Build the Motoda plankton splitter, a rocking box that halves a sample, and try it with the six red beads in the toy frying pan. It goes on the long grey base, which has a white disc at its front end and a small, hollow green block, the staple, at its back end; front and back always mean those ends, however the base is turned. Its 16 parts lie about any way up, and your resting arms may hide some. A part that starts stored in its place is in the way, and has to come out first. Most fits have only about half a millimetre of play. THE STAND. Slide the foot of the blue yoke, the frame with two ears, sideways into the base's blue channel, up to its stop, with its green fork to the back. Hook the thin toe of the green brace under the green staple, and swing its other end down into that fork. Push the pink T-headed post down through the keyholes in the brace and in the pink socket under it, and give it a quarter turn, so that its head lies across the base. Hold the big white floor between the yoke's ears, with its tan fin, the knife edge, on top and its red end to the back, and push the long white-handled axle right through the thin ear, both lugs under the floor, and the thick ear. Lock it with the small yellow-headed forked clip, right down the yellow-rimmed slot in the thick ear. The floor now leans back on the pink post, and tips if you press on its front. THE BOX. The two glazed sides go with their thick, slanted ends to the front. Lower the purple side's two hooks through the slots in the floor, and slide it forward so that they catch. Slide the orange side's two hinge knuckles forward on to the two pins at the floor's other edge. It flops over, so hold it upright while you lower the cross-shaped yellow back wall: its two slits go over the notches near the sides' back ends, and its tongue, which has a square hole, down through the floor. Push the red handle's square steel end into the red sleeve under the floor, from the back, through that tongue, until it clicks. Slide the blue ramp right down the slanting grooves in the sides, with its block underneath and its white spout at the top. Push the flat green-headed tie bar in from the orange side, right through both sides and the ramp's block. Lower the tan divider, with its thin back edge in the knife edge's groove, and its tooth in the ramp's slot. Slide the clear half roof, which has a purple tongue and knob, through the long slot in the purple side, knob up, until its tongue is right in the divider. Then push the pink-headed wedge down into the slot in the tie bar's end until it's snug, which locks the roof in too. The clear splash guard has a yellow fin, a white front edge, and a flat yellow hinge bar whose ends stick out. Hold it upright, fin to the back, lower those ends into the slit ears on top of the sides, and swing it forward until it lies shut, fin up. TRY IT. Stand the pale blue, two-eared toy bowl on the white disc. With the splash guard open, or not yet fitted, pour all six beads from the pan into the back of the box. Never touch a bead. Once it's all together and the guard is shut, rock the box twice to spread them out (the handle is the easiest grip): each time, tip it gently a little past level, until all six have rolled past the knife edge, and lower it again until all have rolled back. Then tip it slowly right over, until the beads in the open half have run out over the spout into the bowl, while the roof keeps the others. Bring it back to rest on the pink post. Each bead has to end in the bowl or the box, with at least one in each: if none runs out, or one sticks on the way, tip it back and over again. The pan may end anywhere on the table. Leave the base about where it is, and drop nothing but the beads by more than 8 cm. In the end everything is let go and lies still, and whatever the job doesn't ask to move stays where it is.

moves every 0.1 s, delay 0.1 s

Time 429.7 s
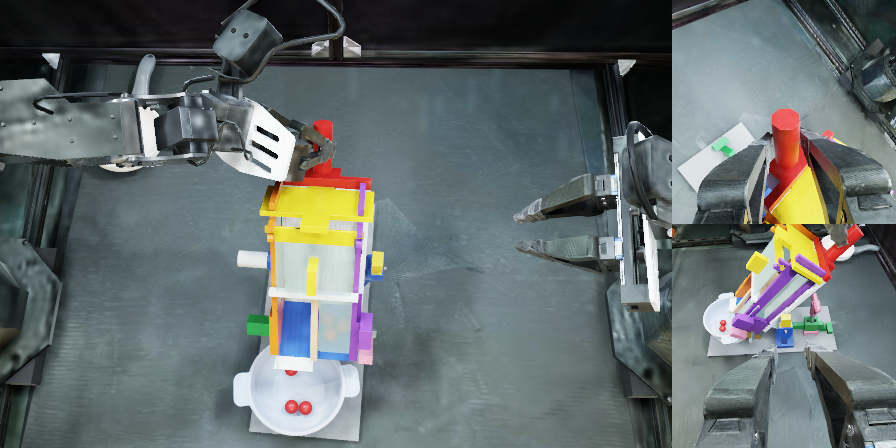C570 R540643299413548509510499600020 L495654327571563531566455439020

L496505501505500502500
L496504500504500501500
L496504500504499501500
L496504500504499502500
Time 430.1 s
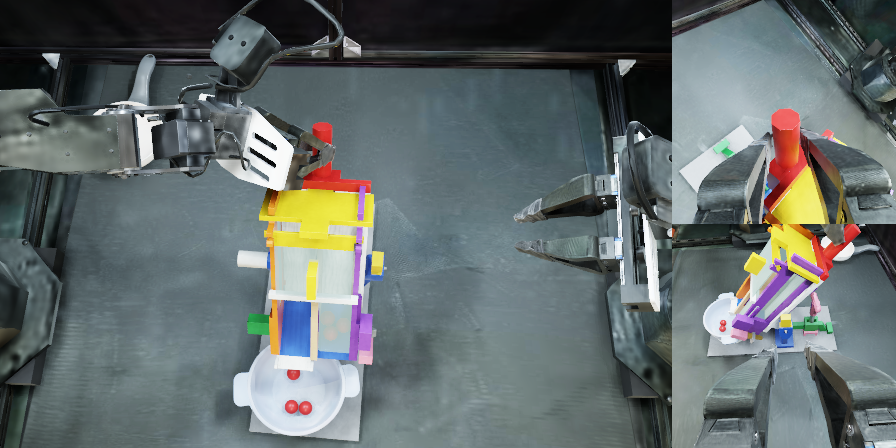C570 R540643299413548509510499600020 L495653326572561533565458437020

L497503500505500502500
L497504500505500502500
L496504500505500501500
L496504500505500501500
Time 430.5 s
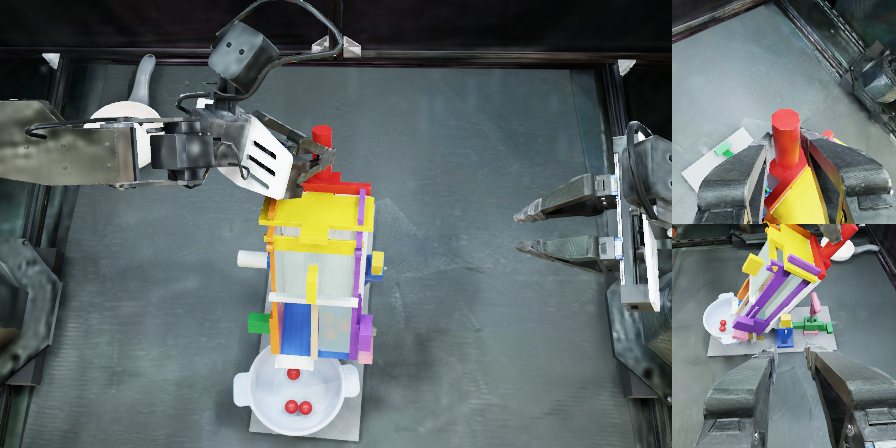C570 R540643299413548509510499600020 L495652325572560535565460436020

L496504500504500501500
L497504501504499502500
L501501502503500501500
L505498502503501500500
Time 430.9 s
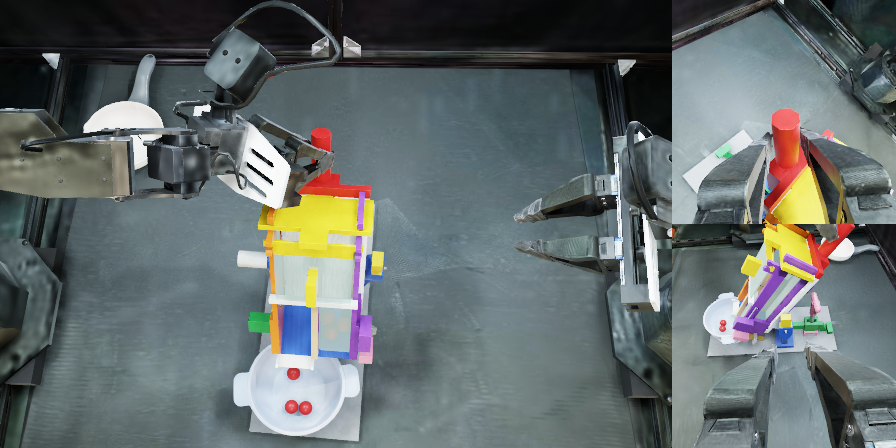C570 R540643299413548509510499600020 L495652324572558537565462434020

L504499502
L504500502
L502501503
L502501503
